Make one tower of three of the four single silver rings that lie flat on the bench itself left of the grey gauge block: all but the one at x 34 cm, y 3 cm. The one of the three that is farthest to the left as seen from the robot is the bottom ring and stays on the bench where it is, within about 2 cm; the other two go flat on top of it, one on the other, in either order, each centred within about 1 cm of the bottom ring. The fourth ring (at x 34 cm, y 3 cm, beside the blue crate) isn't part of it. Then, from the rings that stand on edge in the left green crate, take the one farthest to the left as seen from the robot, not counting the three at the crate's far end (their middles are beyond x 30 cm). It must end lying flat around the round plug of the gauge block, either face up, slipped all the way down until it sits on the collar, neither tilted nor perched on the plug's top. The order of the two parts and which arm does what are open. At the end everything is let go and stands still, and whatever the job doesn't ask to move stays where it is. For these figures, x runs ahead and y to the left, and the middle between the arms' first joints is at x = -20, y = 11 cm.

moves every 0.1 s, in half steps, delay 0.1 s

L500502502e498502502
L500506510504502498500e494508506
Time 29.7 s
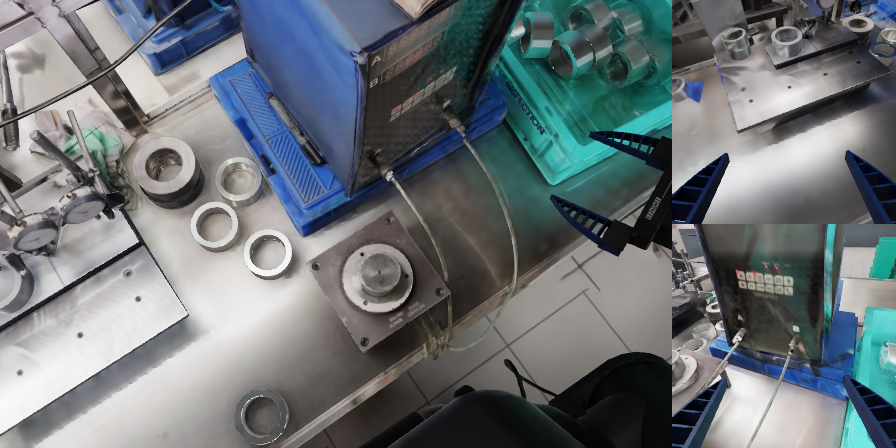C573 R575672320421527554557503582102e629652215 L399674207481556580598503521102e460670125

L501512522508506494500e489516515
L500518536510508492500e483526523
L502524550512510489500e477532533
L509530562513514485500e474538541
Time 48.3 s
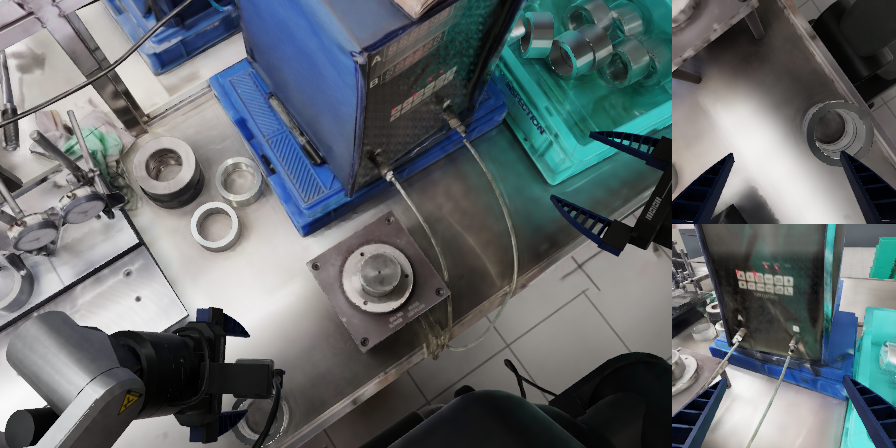C573 R575672320421527554557503582102e629652215 L467701264536593508509505401093e411634201

L467520658510436500500e529558567
L469524654508432496500e535562566
L466530642504430492500e541564564
L470536624499432488500e547562560
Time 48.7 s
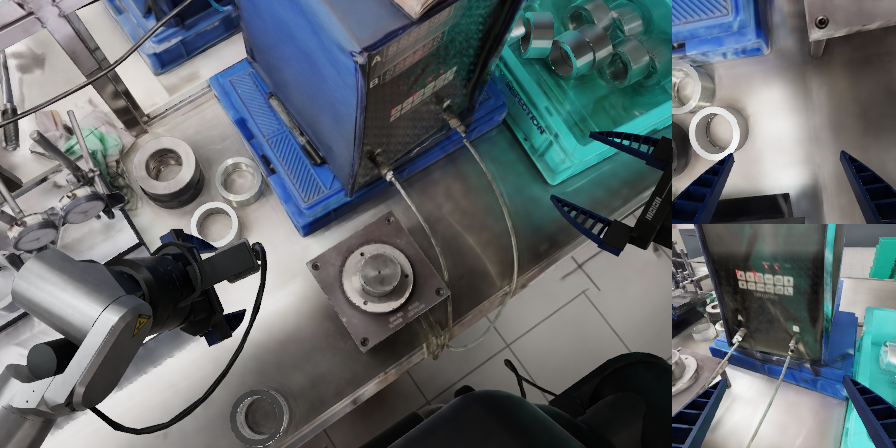C573 R575672320421527554557503582102e629652215 L459706296528591530556510418093e418645213

L472542599497434488500e548558550
L477546577495440488500e546550540
L484546555495450488500e539542532
L488540535496462492500e531532523
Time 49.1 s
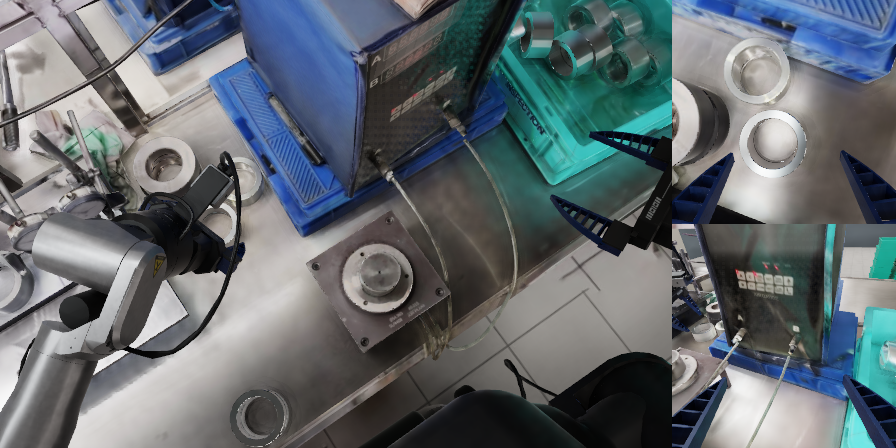C573 R575672320421527554557503582102e629652215 L453714313519590538586503449093e426654222

L495526518496478494500e521520513
L500512506498492496500e510508508
L502504502
hold
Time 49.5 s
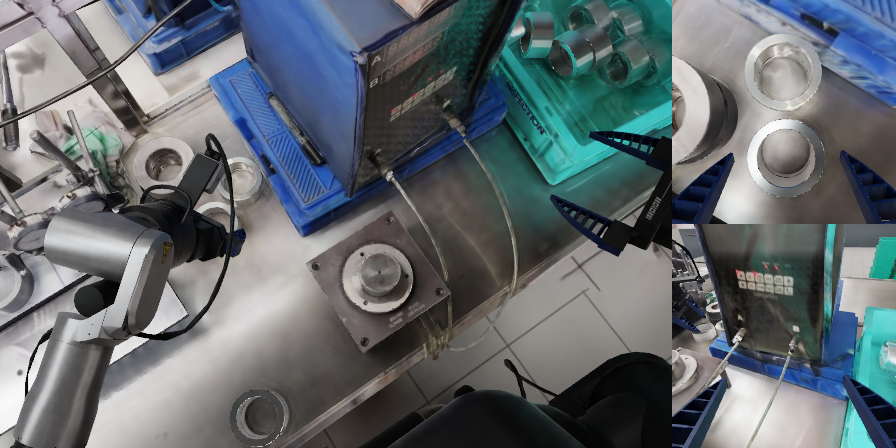C573 R575672320421527554557503582102e629652215 L452717315518591538591500458093e429658224

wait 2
L502508500
L502516500
L502520500
L502518500
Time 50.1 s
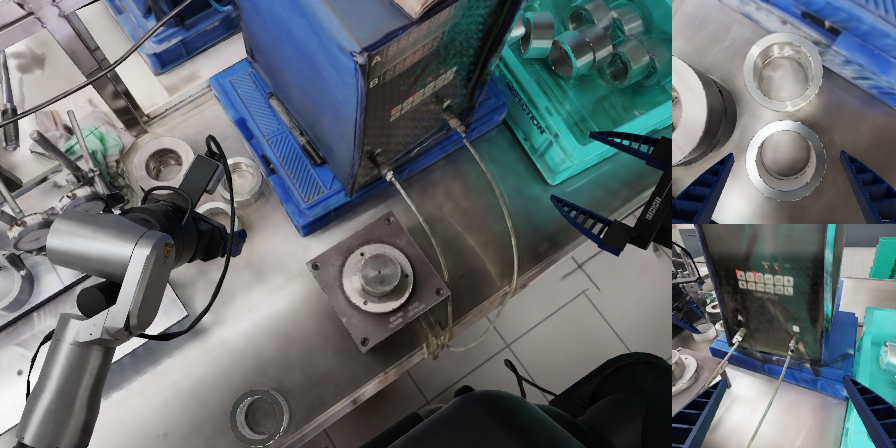C573 R575672320421527554557503582102e629652215 L452719315518590539591500458093e429658224

L502516500e498492502
L502514500e496490502
L496510498
L496506500
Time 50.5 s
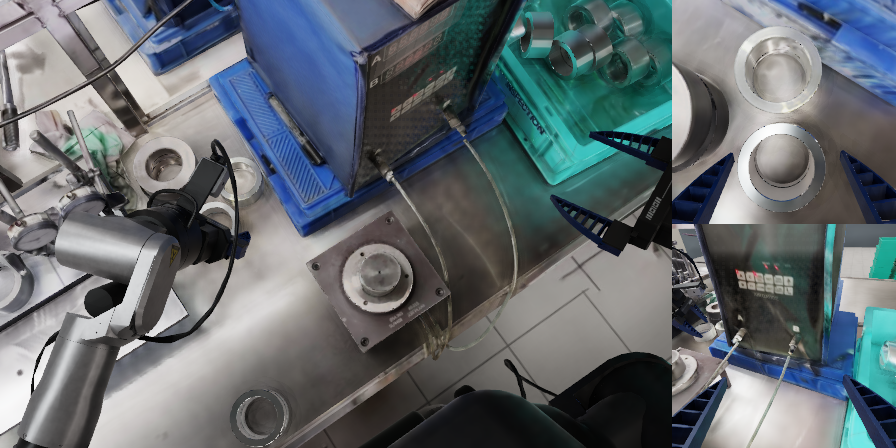C573 R575672320421527554557503582102e629652215 L453722315518590538591499458093e429658224

L498506500
L498508500
L500510500
L502512498
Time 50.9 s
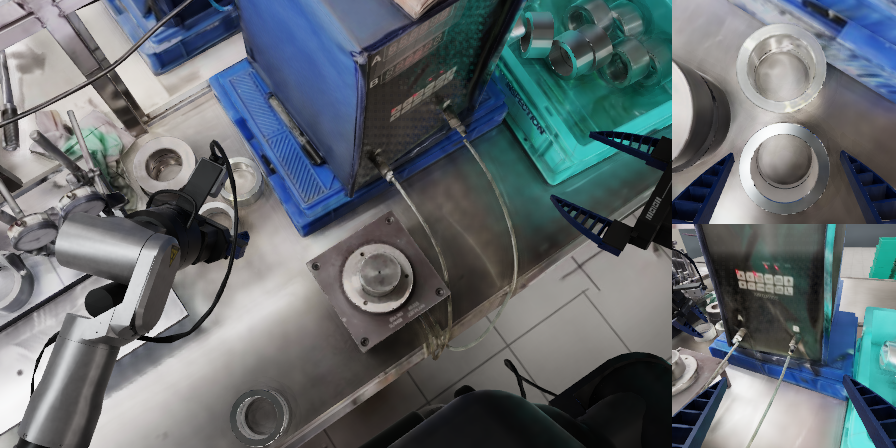C573 R575672320421527554557503582102e629652215 L452723315518590539591500458093e429658224

L502510498
L502510500
L502510500
L502510500
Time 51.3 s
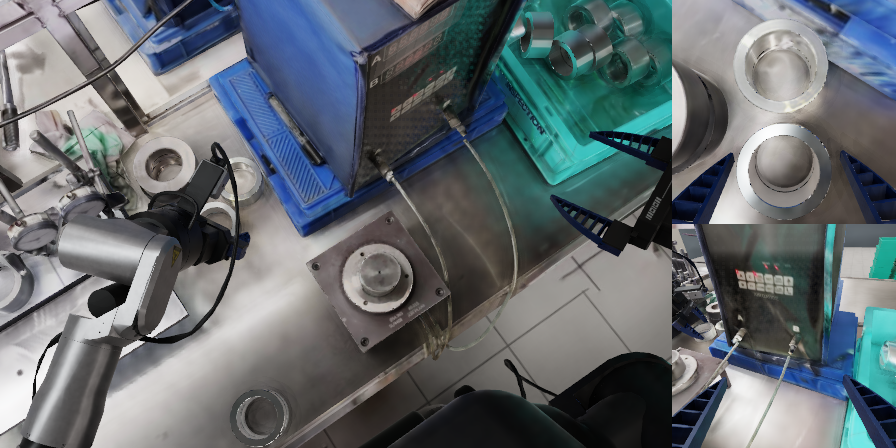C573 R575672320421527554557503582102e629652215 L452725315518590539591500458093e430659224

L500510500
L502510500
L502510498
L502508498
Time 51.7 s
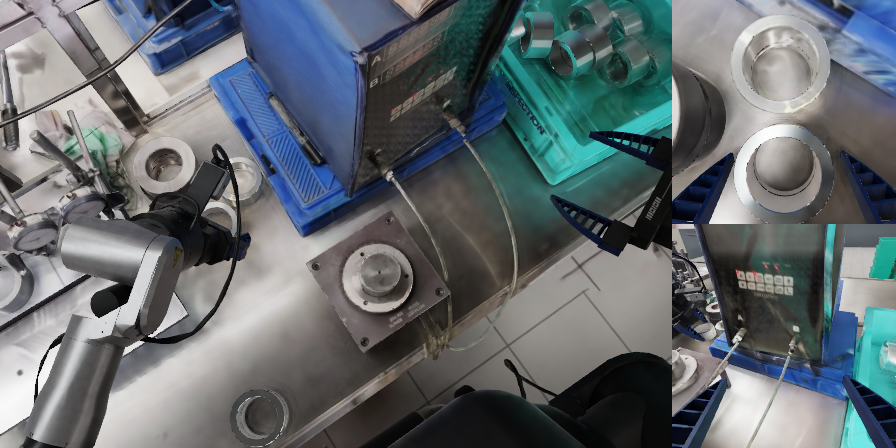C573 R575672320421527554557503582102e629652215 L453726315518590539591500458093e430659224

L500504500500500502461
L500502500500500502461
L502502500500502500474
L504502500500502500480
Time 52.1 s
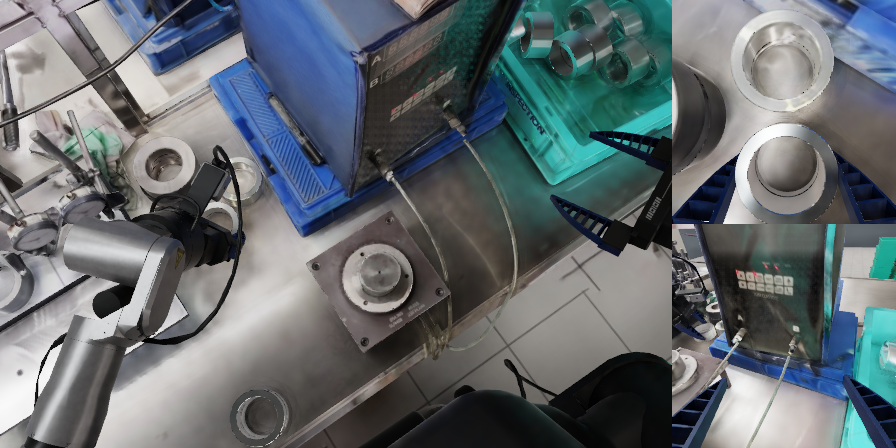C573 R575672320421527554557503582102e629652215 L452727315517591539591500458076e430660224

L504500500500500500480
L504500500500500500480
hold
hold
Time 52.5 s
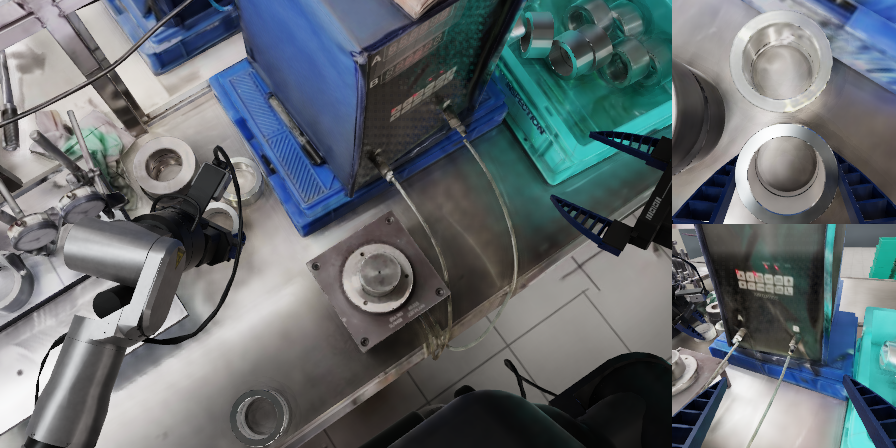C573 R575672320421527554557503582102e629652215 L452727315517591539591500458076e429659224

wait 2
L504472498
L504442496
L501404486
L503382476
L510384458
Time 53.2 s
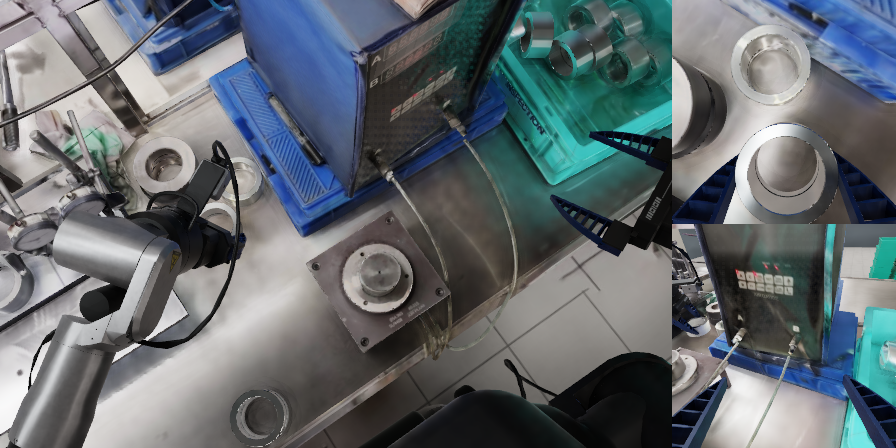C573 R575672320421527554557503582102e629652215 L454713310518591537591499458076e425653222

L512388447e454426466
L511396443e456418464
L508398448
L510418458
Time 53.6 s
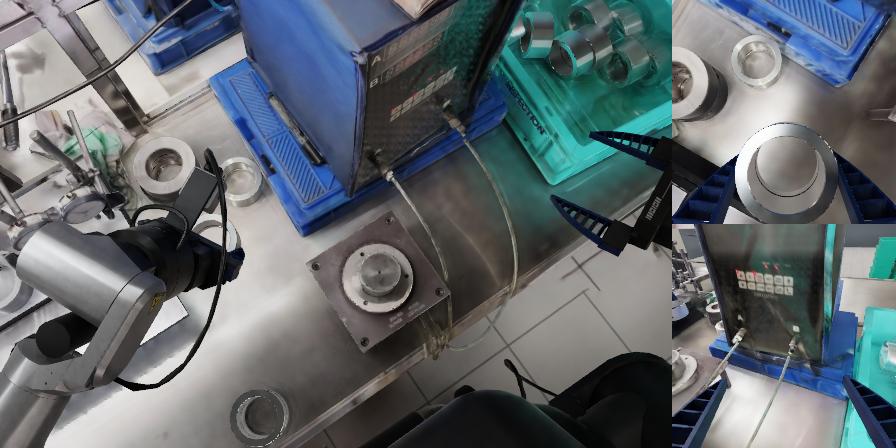C573 R575672320421527554557503582102e629652215 L458693298518591537591499458076e418641216

L507432470
L501460486e489454484
L498480500e494464492
L494490504
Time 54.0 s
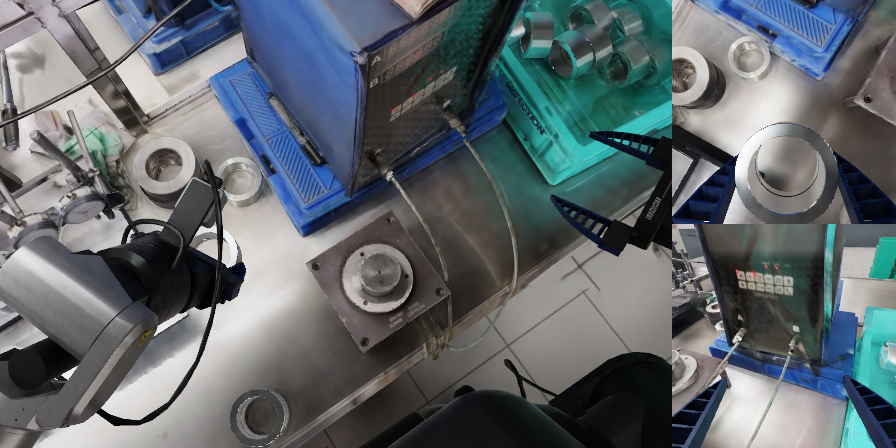C573 R575672320421527554557503582102e629652215 L459685294518591538591500457076e416635213

L496494504
L496492504
L496492504
L496492504
L496492504
L496494500502502500490e498498498
L498500490500508500490e496502490
L497510476498514500490e491510480
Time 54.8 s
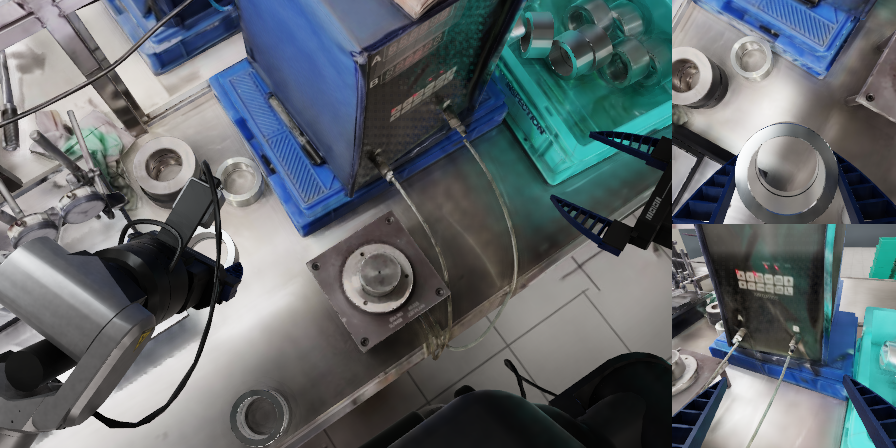C573 R575672320421527554557503582102e629652215 L459685293519591537589500455076e415634211

L494520460498520500490e487516469
L494526446498526500490e482518457
L495530436498530500490e482520449
L495532428498534500490e483520445
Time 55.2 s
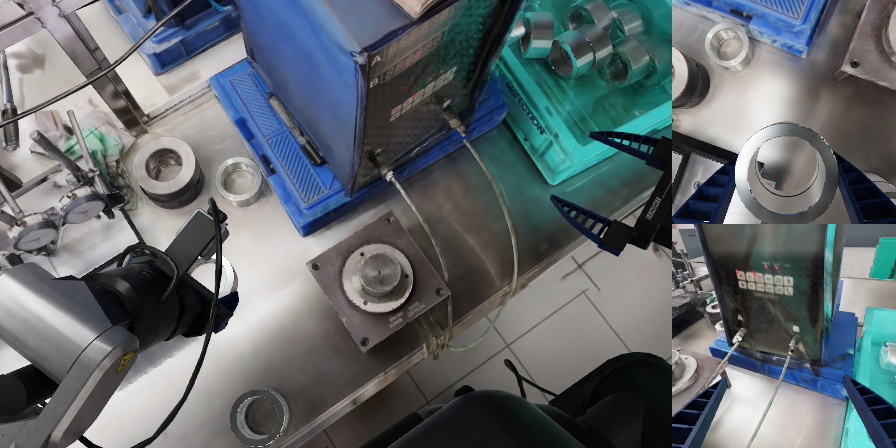C573 R575672320421527554557503582102e629652215 L458690283524592532579500439076e412637204

L496532420498538498490e483518439
L500530416498540498490e485516435
L502528412500540498490e489512434
L504526412500540498490e491508434
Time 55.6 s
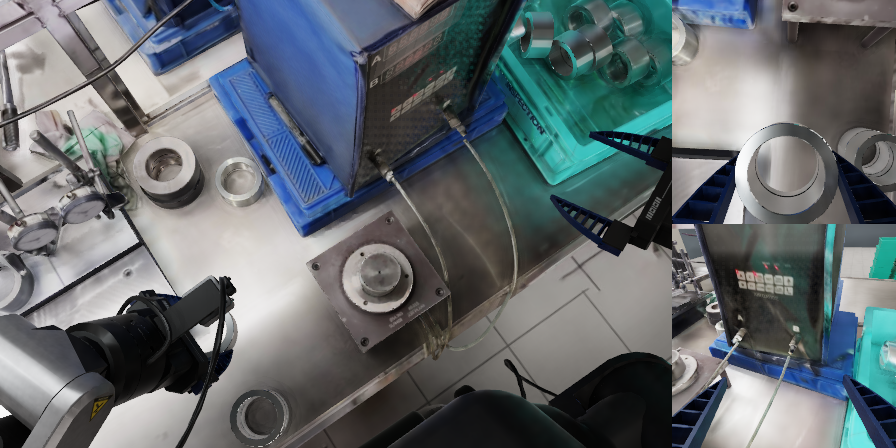C573 R575672320421527554557503582102e629652215 L458696266533592522557500418076e409640192

L506524412500540498490e495504438
L510522415500538498490e497500442
L511518423500534498490e500496448
L511514433500530498490e500496456
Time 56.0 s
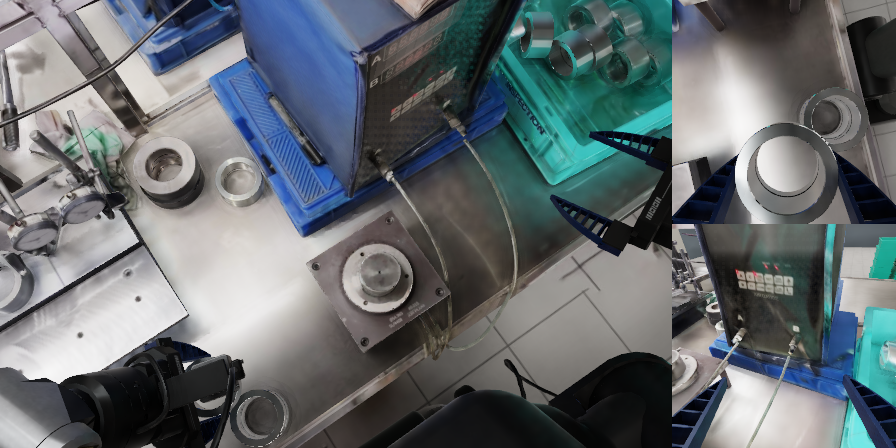C573 R575672320421527554557503582102e629652215 L460701249539591512531500405076e408640181

L509508444500524498490e502496462
L508506458500518498490e501496470
L505504474500510498490e501496482
L501502488e502498490
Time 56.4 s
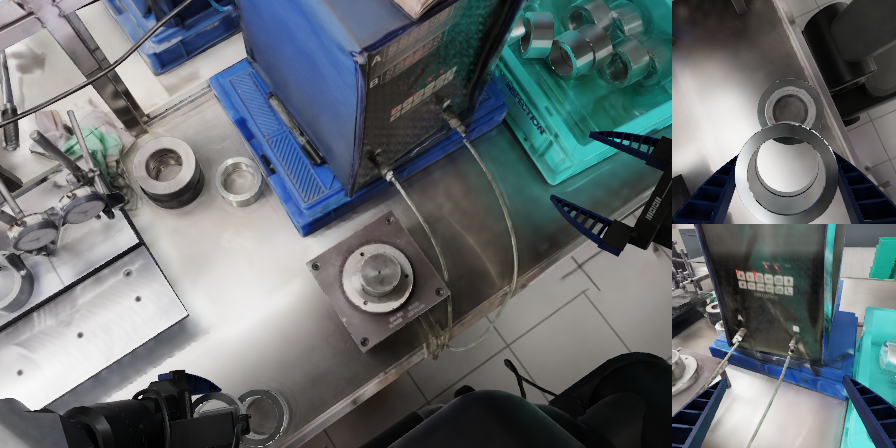C573 R575672320421527554557503582102e629652215 L461702240541591507517500402076e409640175

hold
hold
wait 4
L512502503
L524504505
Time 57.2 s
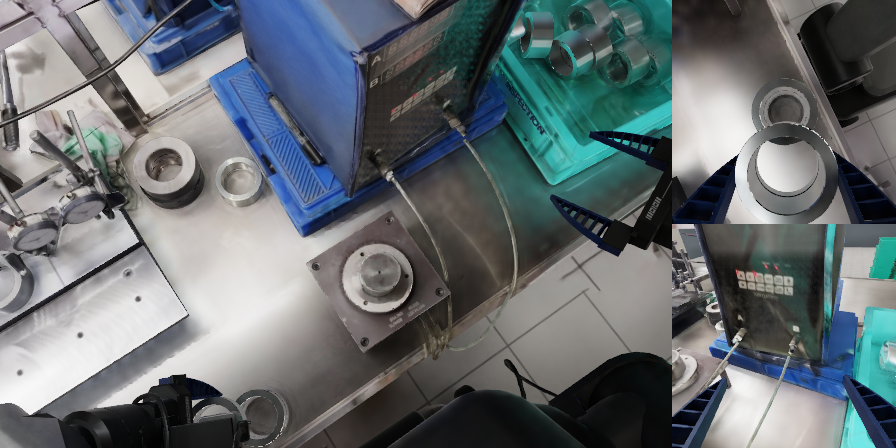C573 R575672320421527554557503582102e629652215 L462702240541591507518500402076e409639175

L532504507
L524504505e497486516
L522506505e497484516
L522508505
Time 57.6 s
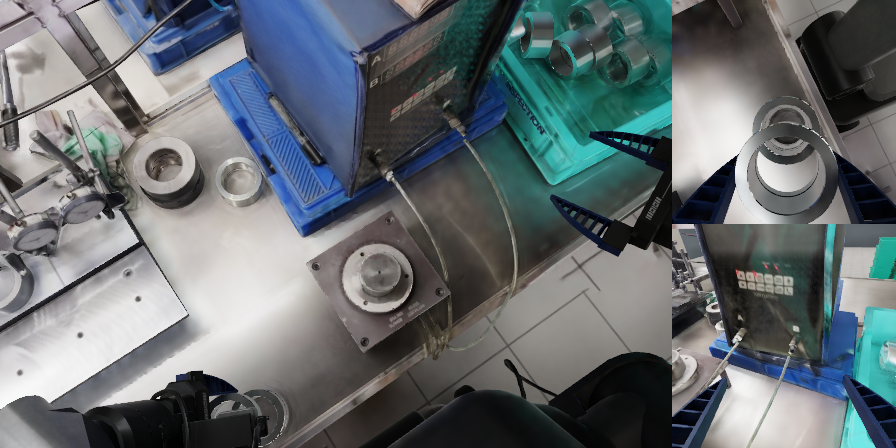C573 R575672320421527554557503582102e629652215 L467703241542591507518500402076e408640178

L528510507
L530508507
L524508505e499496518
L516516503e499494512
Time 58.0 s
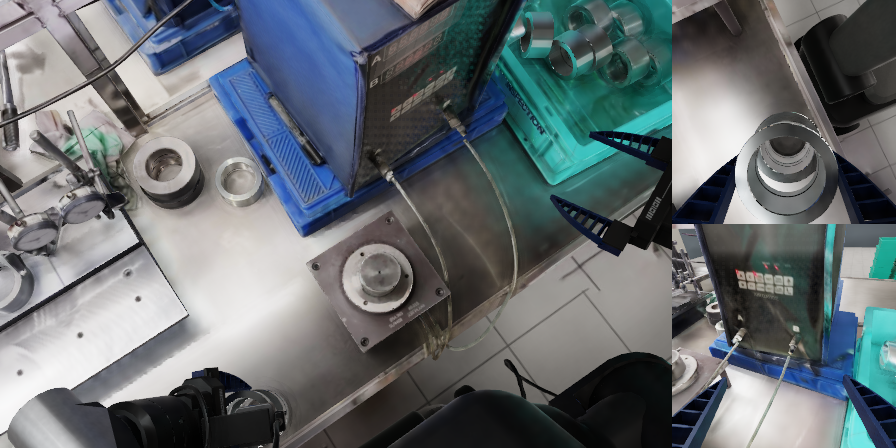C573 R575672320421527554557503582102e629652215 L472705242542590507518500402076e408641181

L506524502
L504526500
L506516500500500500519
L504506500500500500519
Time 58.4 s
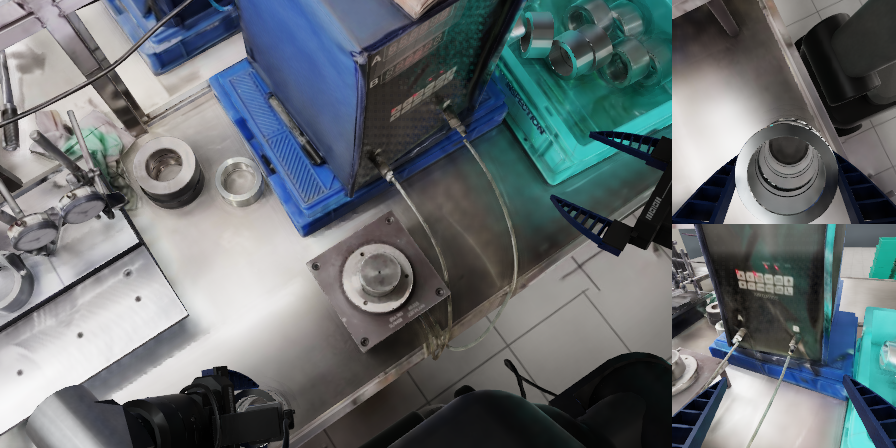C573 R575672320421527554557503582102e629652215 L473709242541591507518500402078e409641183

L502502500500500500515
hold
hold
hold
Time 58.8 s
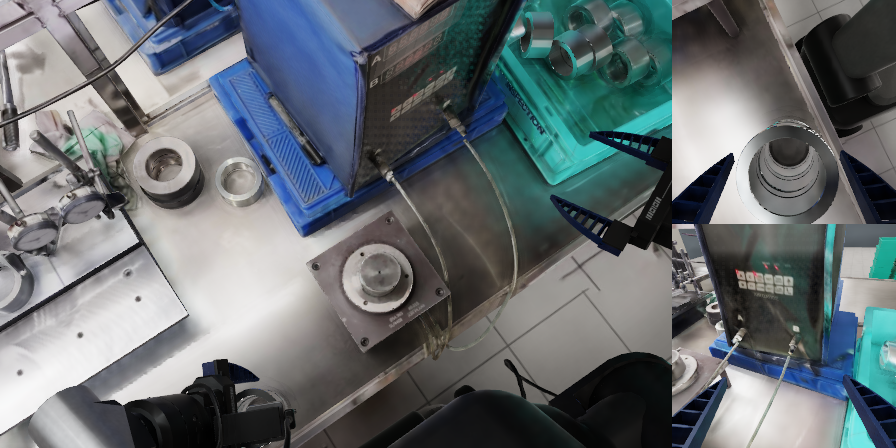C573 R575672320421527554557503582102e629652215 L473709243541591508518500402093e408640182

hold
L498478498
L496454496
L480432499
L470422497
L466434500e501440480
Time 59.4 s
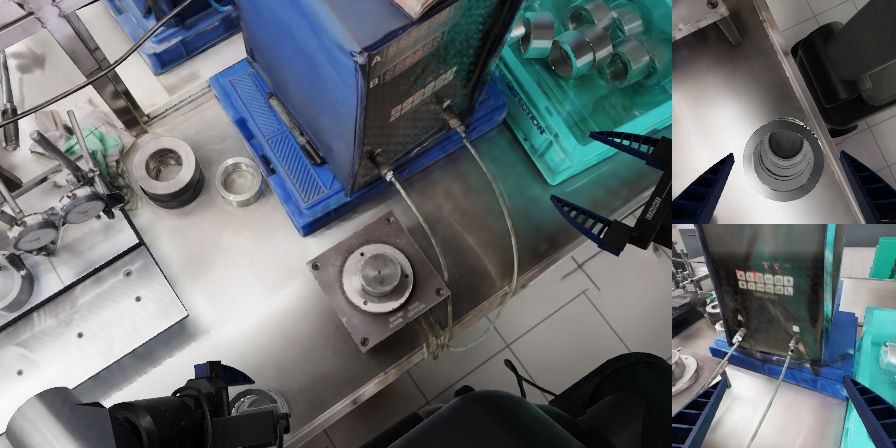C573 R575672320421527554557503582102e629652215 L471697241542590507517499401093e408635181

L470448499e501448480
L480474499
L492492500
hold
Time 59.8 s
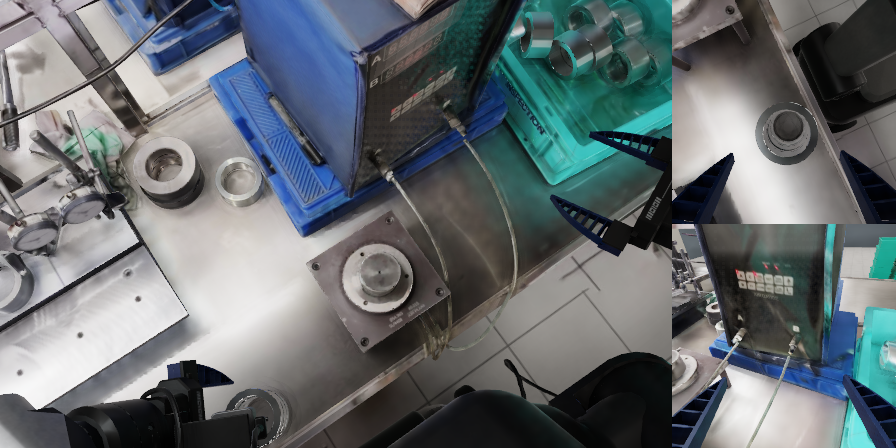C573 R575672320421527554557503582102e629653216 L467691241542591508518500402093e408628178

hold
R500498504e500500502
R499490514502502506500e500504506
R497476530505506514500e503508514
R496466544505510520500e503512520
R497458556505512524500e503516528
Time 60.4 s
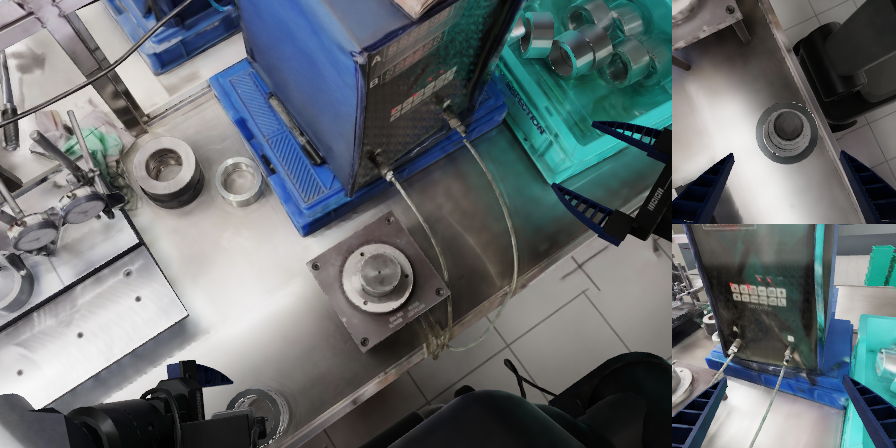C573 R575668325421520558560506580102e630654218 L467690241541591508518500402093e408628178

R499450568505514530500e504520536
R504444580504518534500e504522542
R510442590502522538500e504522548
R518442595502522542500e502524554
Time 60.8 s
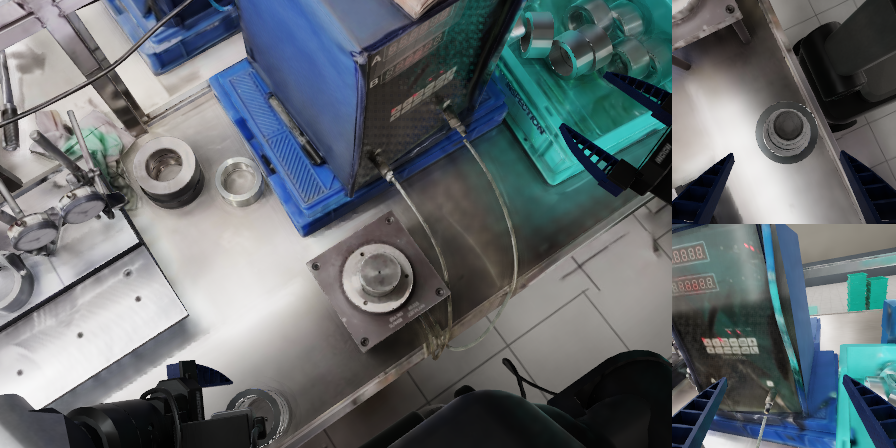C573 R576657341428499569568519571102e630658226 L467691241541591508518500402093e408628178

R527448603498524544500e501524560
R535456611494526546500e499522564
R537466612488528549500e497520568
R543482614484528547500e493518570
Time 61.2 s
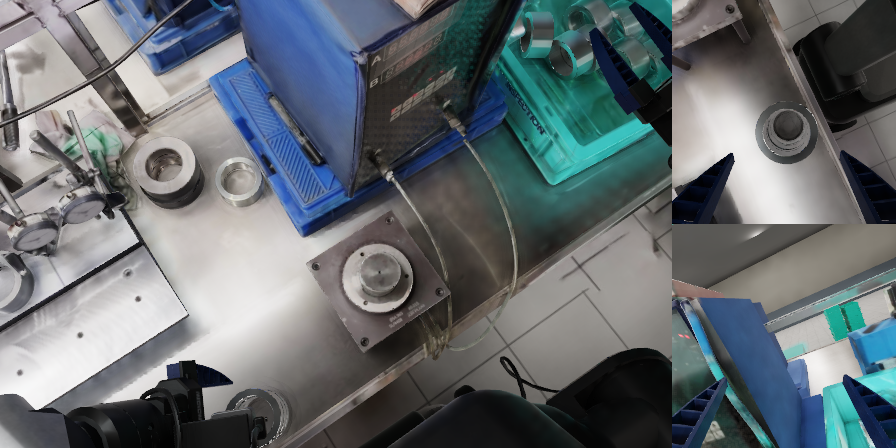C573 R585647363447481582569546555102e630662238 L467691241541591508518500402093e408628178

R543496614480528547500e491514574
R543512614474528545500e489510577
R535530611470526541500e486506579
R531544603466526540500e484502579
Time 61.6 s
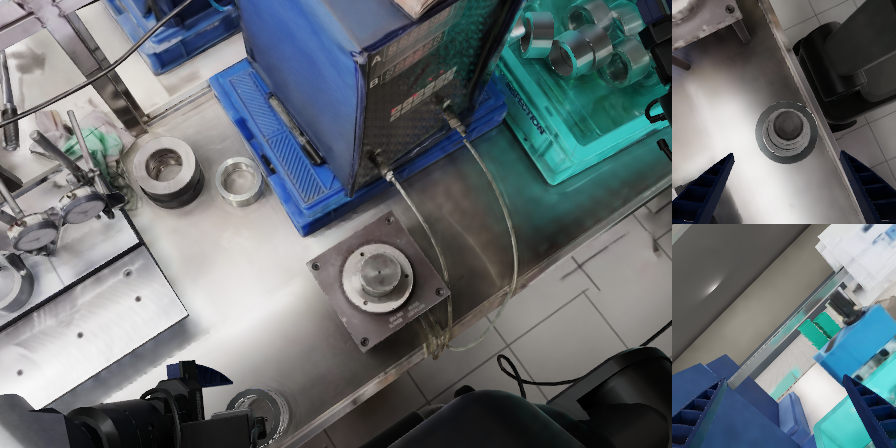C573 R595650386472484595558575530102e628664253 L467691241541591508518500402093e408628178

R524558593462526538500e481496577
R514568581459524534500e479492575
R505574570457522530500e477488573
R496578554455520528500e477482571
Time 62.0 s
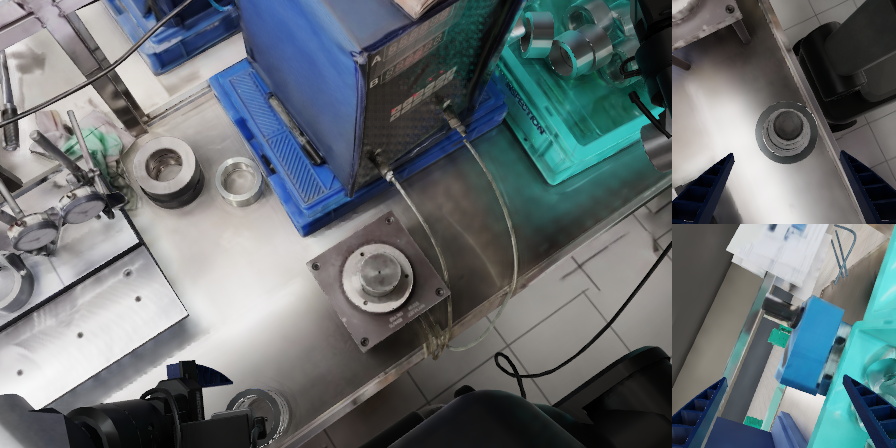C573 R600665403491509599538592495102e625662267 L467691241541591508518500402093e408628178

R490576539453518524500e477478565
R485572523453516520500e477474561
R480564509455514518500e477470557
R480560495455514516500e478468551
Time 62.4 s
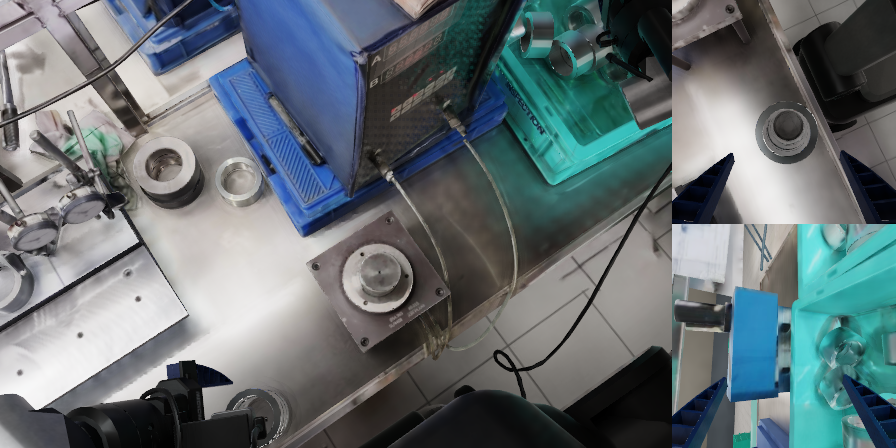C573 R597681407499542591520589459102e620658279 L467691241541591508518500402093e408628178

R479550483454512512500e478468547
R477540475458510510500e480466541
R478528467462508510500e482466535
R482522461462506508500e485468531
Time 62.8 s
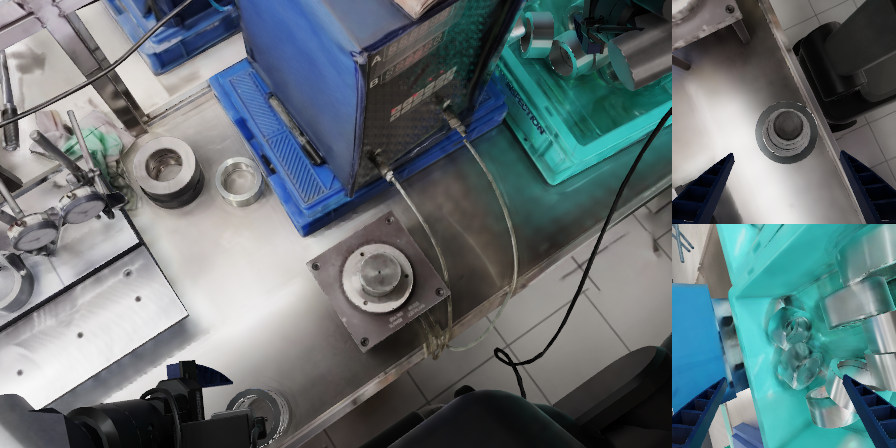C573 R593692401501569573509572431102e616651288 L467691241541591508518500402093e408628178

R484514461466506506500e485470527
R484506463470506505500e487472523
R486502463474504505500e491474518
R490496466480502503500e493478512
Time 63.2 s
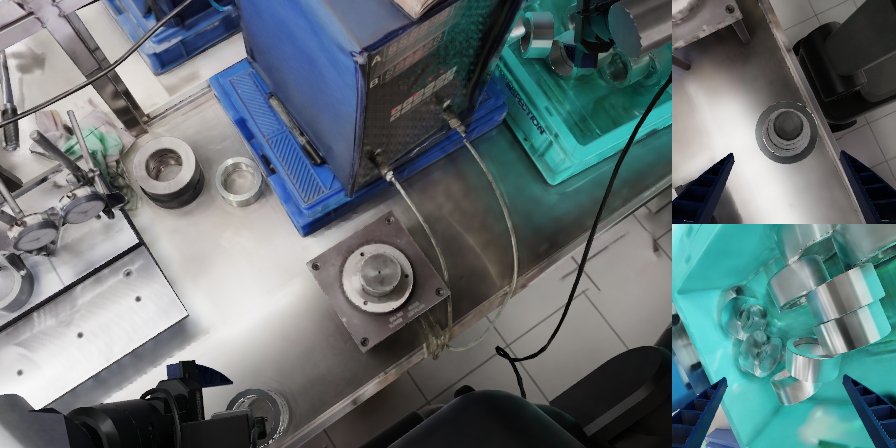C573 R590695393500584555503555416102e614646292 L467691241541591508518500402093e408628178

R493496472484502503500e494482510
R495496480488502503500e494488508
R498496490494502500500e496492506
R498498496e498496502
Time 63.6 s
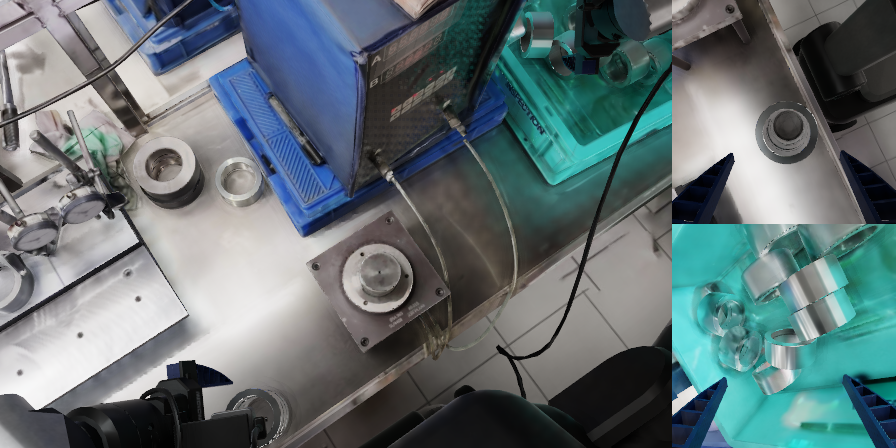C573 R589694388499588547501548412102e613643294 L467691241541591508518500402093e408628178

hold
hold
hold
hold
R500512502498500500486
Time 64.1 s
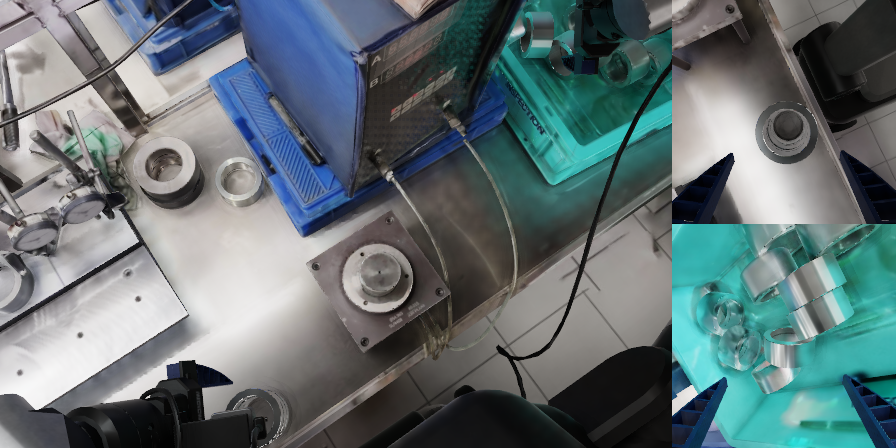C573 R589694388499588547501547412102e613643294 L467691241541591508518500402093e408628178

R500524506498500500486
R498530510500500500492
R498526510
R496526508
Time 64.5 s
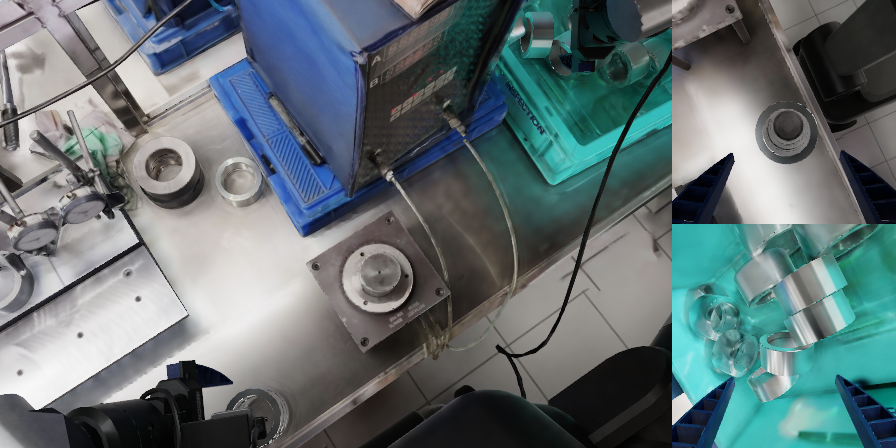C573 R589699389500588547501547412089e611645294 L467691241541591508518500402093e408628178

R496528510
R496530510
R499528512500502502500
R499528512
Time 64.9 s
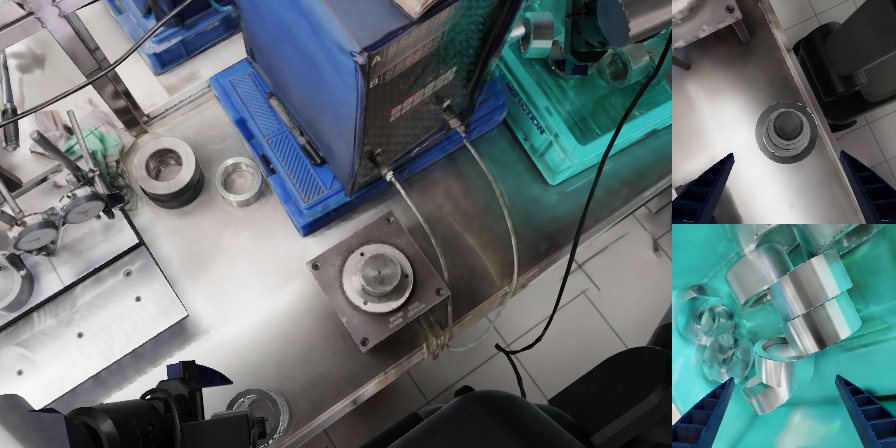C573 R589704391500588547501547412089e609647295 L467691241541591508518500402093e408628178

R497530512
R496522508
R496520508
R499518512
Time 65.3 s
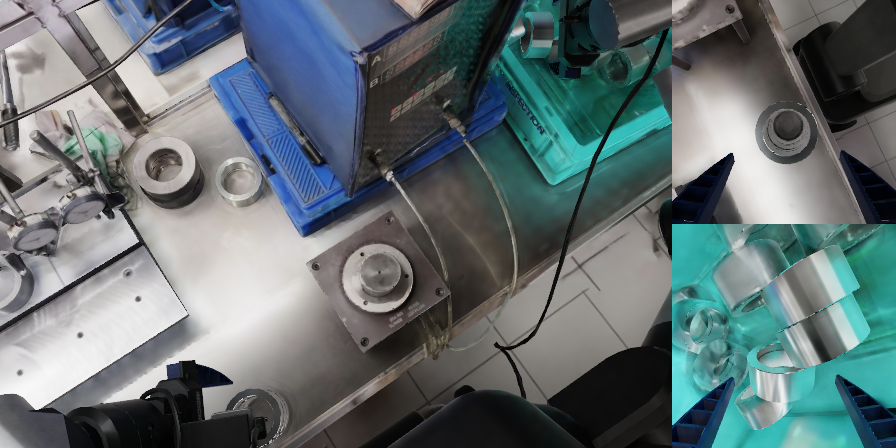C573 R589709393500588547500547412089e607650296 L467691241541591508518500402093e408628178

R496522510
R496518510
R496518510
R496516510
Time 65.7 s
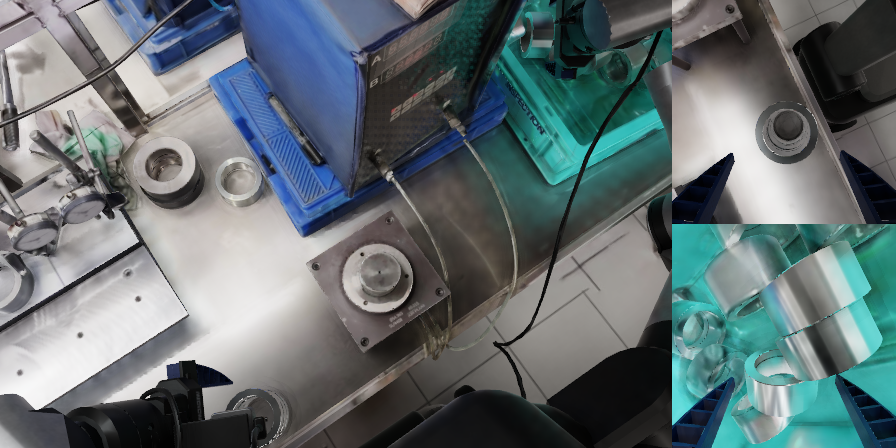C573 R589713395500588547500547412089e605651297 L467691241541591508518500402093e408628178

R496514508
R498512508
R498512506
R496510506
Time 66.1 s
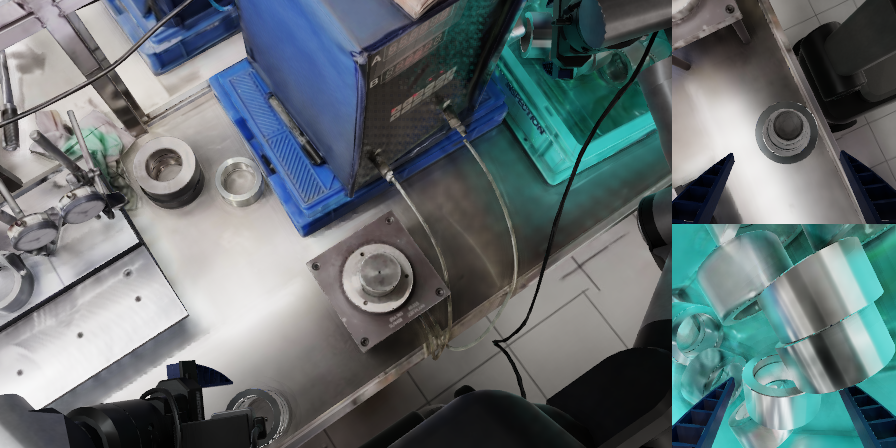C573 R589715397500588547500547412089e603652298 L467691241541591508518500402093e408628178

R496508504
R496508506
R498508506
R498508504
